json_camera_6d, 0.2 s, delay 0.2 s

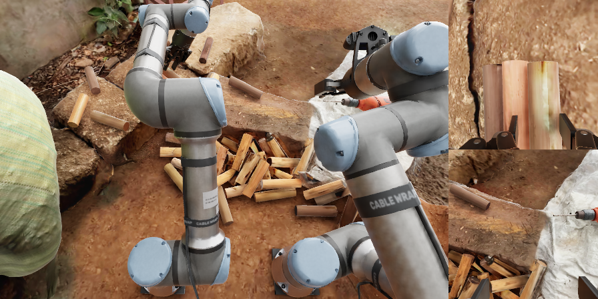R 294 -143 691, 1 1 100, 100 0 -1, 88. L -225 -338 1092, -50 61 61, 62 -24 75, 46. Camera 964, 0 -50 -86
{"right": {"position": [0.294, -0.143, 0.691], "rotation": [0.002, -1.000, 0.010, 1.000, 0.001, -0.008], "gripper": 0.088}, "left": {"position": [-0.225, -0.338, 1.092], "rotation": [-0.606, -0.753, 0.256, 0.617, -0.241, 0.749], "gripper": 0.046}}

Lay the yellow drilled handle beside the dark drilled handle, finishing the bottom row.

{"right": {"position": [0.294, -0.143, 0.691], "rotation": [0.001, -1.000, 0.010, 1.000, 0.001, -0.008], "gripper": 0.088}, "left": {"position": [-0.321, -0.329, 1.028], "rotation": [-0.505, -0.705, 0.498, 0.775, -0.116, 0.622], "gripper": 0.052}}
